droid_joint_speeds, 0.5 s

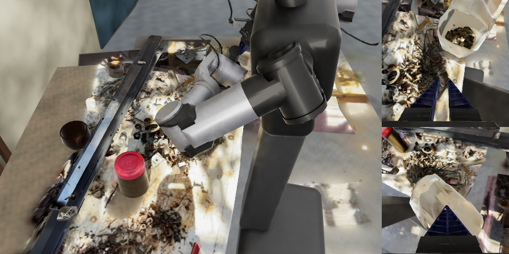R joints 52 -39 -41 -128 -94 69 -135, 141 -382 202, 45 37 -81, 42 -89 -18, 0. L joints -62 29 -78 -129 39 72 56, 177 -110 179, 8 -53 -85, -98 -19 3, 24. Camera 90 789 985, 14 -67 -73, -98 -21 0

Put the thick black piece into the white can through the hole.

[0.00, 0.01, 0.01, 0.00, 0.01, 0.00, -0.01, 1.00, 0.18, -0.26, -0.18, 0.57, 0.00, -1.17, 0.87, 0.83]
